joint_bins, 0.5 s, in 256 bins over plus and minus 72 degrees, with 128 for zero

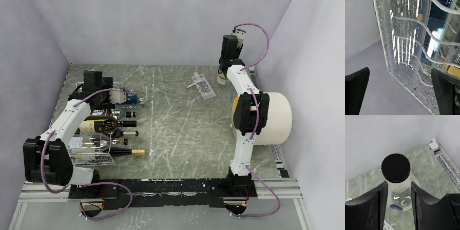R joints 4 123 109 -9 29 10, 611 -336 218, 84 -42 -34, -44 -90 3, 30. L joints -9 79 61 -27 -6 84, 391 305 186, 71 1 -70, -70 -2 -71, 87. Camera -189 1 931, 52 -4 -85, -1 -100 4

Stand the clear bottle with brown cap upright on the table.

128 128 128 127 128 128 0 128 128 128 128 128 128 255
